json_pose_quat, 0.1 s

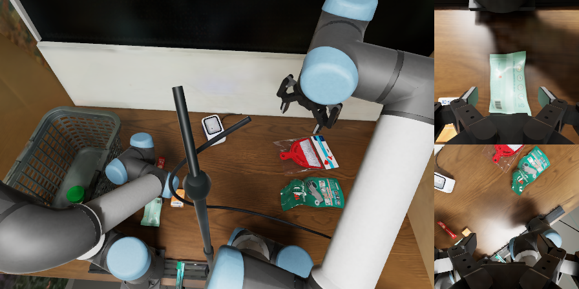R 276 -203 576, 0 0 -100, -66 -75 0, 85. L 240 260 72, -40 0 -92, 1 100 0, 85. Camera -145 -12 1081, 55 2 -83, 5 -100 1
{"right": {"position": [0.276, -0.203, 0.576], "rotation": [0.001, -0.936, 0.351, -0.001], "gripper": 0.085}, "left": {"position": [0.240, 0.260, 0.072], "rotation": [0.205, -0.004, -0.979, -0.001], "gripper": 0.085}}

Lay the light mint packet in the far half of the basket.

{"left": {"position": [0.238, 0.260, 0.069], "rotation": [0.209, -0.005, -0.978, -0.003]}}
